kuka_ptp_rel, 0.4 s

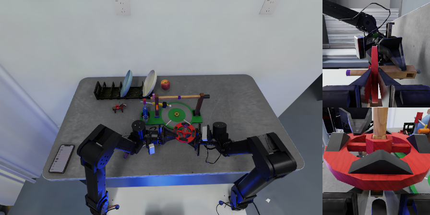R joints 11 94 27 38 -62 -28, 289 -90 90, 23 94 -24, 97 -24 0, 20. L joints -31 110 41 68 62 92, 270 -43 147, -7 -100 0, 0 0 -100, 10. Camera -106 49 832, 63 -3 -78, -4 -100 1

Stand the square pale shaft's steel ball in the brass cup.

R: GRIP(0.0)
L: PTP_REL {A1 0.00, A2 0.28, A3 -0.01, A4 0.79, A5 0.00, A6 -0.25}
L: GRIP(25.6)
